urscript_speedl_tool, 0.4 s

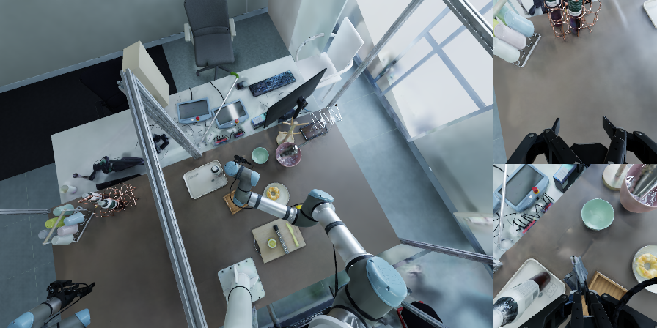R -68 1227 223, 5 99 9, 89 0 -46, 9. L -921 1157 -439, 0 99 14, 100 -1 7, 88. Camera 1409, 0 97 23, 100 0 0

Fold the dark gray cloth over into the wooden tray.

speedl(in_tool([-0.106, 0.071, 0.008, -0.08, 0.01, 0.90]), a=5) # right
rq_move(255) # right
speedl(in_tool([0.000, 0.000, 0.000, 0.00, 0.00, 0.00]), a=5) # left
rq_move(0) # left
